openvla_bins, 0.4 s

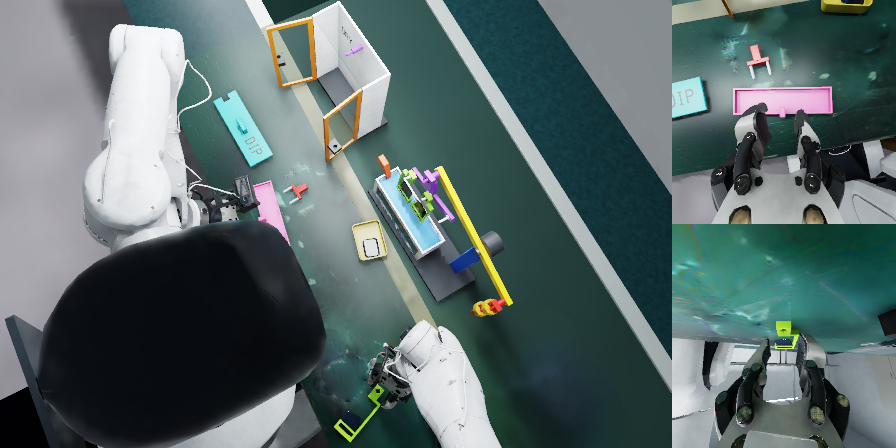R 100 377 1122, -31 55 78, 75 65 -16, 37. L -194 -20 1187, 68 -4 73, 30 93 -23, 34. Camera 1213, 0 -23 -97

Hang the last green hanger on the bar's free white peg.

128 130 137 128 128 128 76 128 128 128 128 128 128 76
